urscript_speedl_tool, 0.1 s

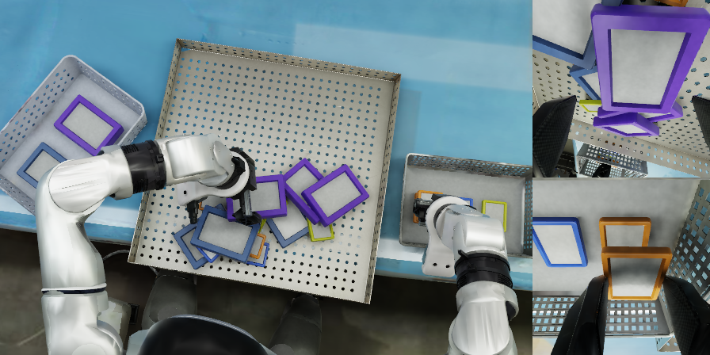R 269 911 130, 3 95 32, -99 -1 11, 38. L -24 890 147, 36 93 -12, -11 17 98, 82. Camera 966, 0 98 19, 100 0 0

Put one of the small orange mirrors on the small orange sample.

speedl(in_tool([0.000, 0.000, 0.000, 0.00, 0.00, 0.00]), a=5) # right
rq_move(190) # right
speedl(in_tool([0.006, 0.009, 0.000, -0.02, -0.02, -0.01]), a=5) # left
rq_move(7) # left
